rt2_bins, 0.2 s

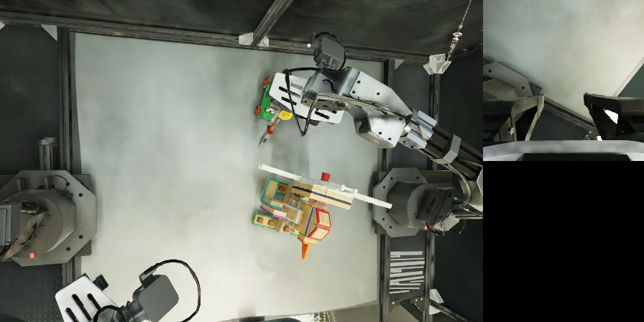R 240 -43 138, 4 -2 -100, 32 95 -1, 53. L -110 303 198, -5 -2 -100, -85 -52 5, 50. Camera 144 198 711, -3 -24 -97, 1 -97 24

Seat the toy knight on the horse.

0 128 127 128 128 128 128 193 128 128 128 128 128 128 20
